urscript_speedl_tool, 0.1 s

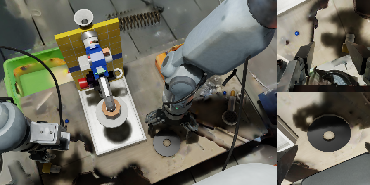R 89 936 247, -4 96 -27, 99 0 -17, 101. L -226 862 200, 10 99 11, -4 12 -99, 50. Camera 984, 0 92 38, 100 0 0

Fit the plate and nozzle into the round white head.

speedl(in_tool([0.000, 0.000, 0.000, 0.00, 0.00, 0.00]), a=5) # right
rq_move(1) # right
speedl(in_tool([-0.061, 0.087, 0.099, -0.22, -0.37, 0.17]), a=5) # left
rq_move(129) # left
